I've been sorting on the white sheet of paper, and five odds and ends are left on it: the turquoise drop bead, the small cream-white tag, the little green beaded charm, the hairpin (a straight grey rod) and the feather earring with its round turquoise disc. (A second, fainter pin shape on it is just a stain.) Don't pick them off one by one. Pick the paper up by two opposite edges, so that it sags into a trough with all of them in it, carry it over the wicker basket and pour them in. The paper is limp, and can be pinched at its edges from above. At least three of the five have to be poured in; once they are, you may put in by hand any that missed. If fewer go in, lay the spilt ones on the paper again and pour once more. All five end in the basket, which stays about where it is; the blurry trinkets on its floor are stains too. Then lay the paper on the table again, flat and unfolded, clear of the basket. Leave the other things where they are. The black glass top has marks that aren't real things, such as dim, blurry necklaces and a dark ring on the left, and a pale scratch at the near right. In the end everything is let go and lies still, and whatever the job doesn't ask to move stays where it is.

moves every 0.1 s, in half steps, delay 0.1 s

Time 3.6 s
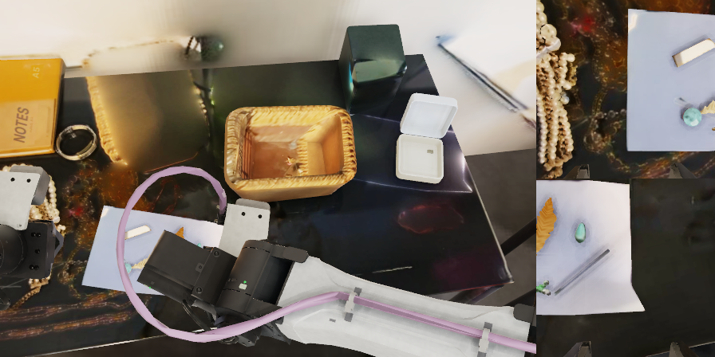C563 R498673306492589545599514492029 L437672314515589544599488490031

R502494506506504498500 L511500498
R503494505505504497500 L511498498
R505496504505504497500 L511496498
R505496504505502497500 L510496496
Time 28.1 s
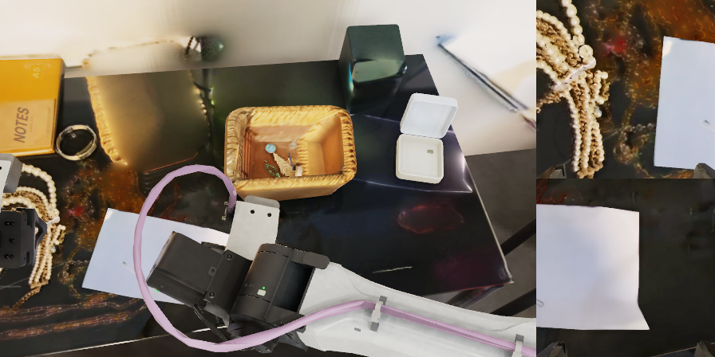C563 R500668305489586549598518491048 L430668316513587547599489493050

R522502491497502492500 L519504481494512494500
R515500493 L514500489500510496500
R513498494 L512498493501508497500
R508498495 L510496496501506497500
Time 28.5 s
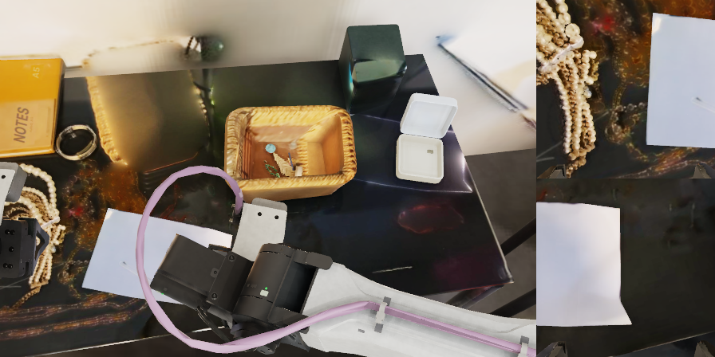C563 R503668305493587548598514489048 L432668313517589543599487489050

R507498496 L506496498
R503496498 L502496499
hold
hold
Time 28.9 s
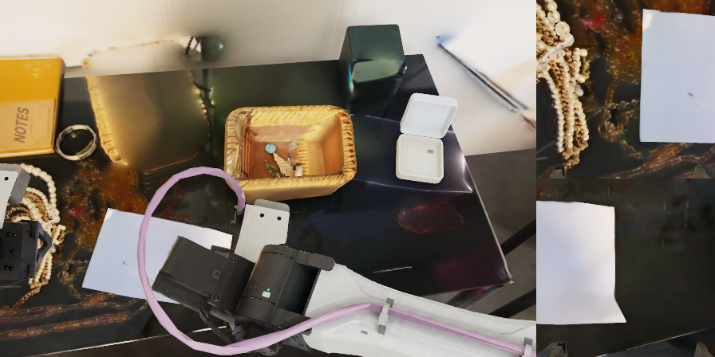C563 R503668304493587548598514489048 L433668312518588543598486487050

hold
hold
hold
hold
